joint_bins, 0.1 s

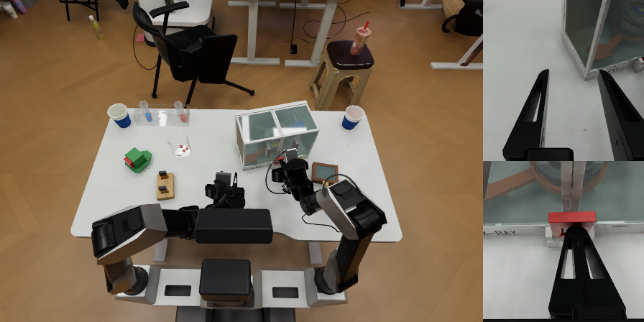R joints 26 107 -31 -44 -12 7, 388 -182 69, 86 19 -48, 21 -98 -1, 0. L joints -66 108 -56 -20 55 -27, 289 11 158, 96 -12 -26, -12 -99 0, 40. Camera -93 -26 896, 51 -1 -86, 0 -100 1

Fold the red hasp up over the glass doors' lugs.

127 129 124 131 129 128 0 128 128 128 128 128 128 109
